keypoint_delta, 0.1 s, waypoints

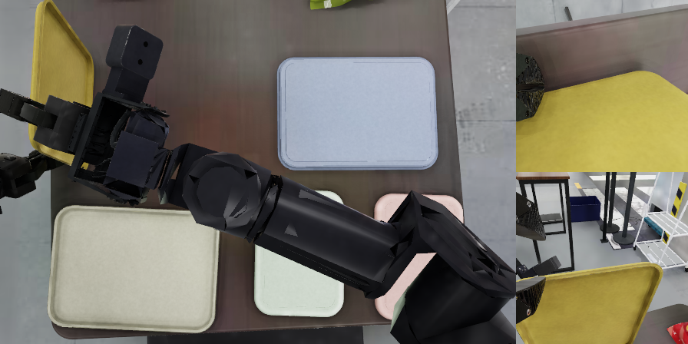R -300 677 157, -72 60 34, 60 79 -13, 43. L -344 997 154, 52 71 47, 85 -46 -25, 3. Camera 851, 1 99 10, 100 -1 0

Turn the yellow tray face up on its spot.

R494506500499500501506505499 L501498502504496502496500504
